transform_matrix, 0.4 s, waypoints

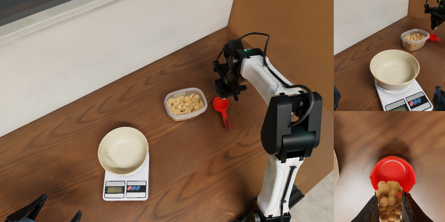R 408 -443 94, 14 -6 -99, -28 -96 2, 20. L 311 173 262, 55 -80 -24, -82 -57 0, 88. Camera 146 -7 792, 40 -27 -88, -55 -84 0
right matrix: 0.949 -0.283 0.138 0.408 -0.277 -0.959 -0.063 -0.443 0.151 0.022 -0.988 0.094; gripper: 0.020
left matrix: 0.137 -0.823 0.551 0.311 -0.196 -0.568 -0.799 0.173 0.971 0.001 -0.239 0.262; gripper: 0.088

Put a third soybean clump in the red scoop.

right matrix: 0.951 -0.274 0.139 0.408 -0.267 -0.961 -0.070 -0.446 0.153 0.029 -0.988 0.072; gripper: 0.018
left matrix: 0.132 -0.823 0.553 0.311 -0.198 -0.568 -0.799 0.173 0.971 -0.004 -0.238 0.262
